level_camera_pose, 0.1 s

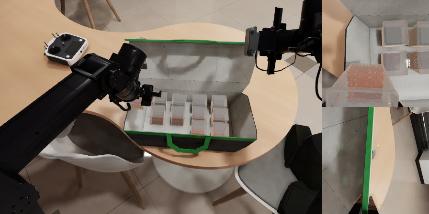R 261 433 529, -43 59 69, 6 -74 67, 5. L -98 523 402, 8 89 44, 99 -1 -17, 48. Camera 704, -3 82 57, 100 4 0
R565608382457559569506426567005 L475631350508589544599499483048

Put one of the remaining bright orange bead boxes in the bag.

R565608382457559569506426567000 L485638343504594533599499489035
